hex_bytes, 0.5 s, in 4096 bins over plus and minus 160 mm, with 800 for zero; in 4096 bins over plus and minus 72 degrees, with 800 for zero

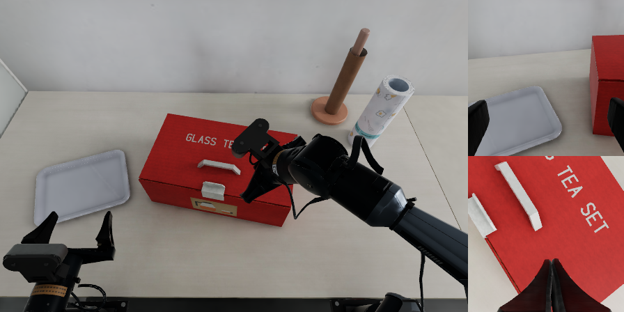R 62 491 285, -26 84 47, 70 -18 69, 0. L -306 524 181, -5 17 98, 99 11 4, 100. Camera 718, 1 84 54, 100 -1 0

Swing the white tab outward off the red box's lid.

8DE68394082579C76FFFF800800800800800800000
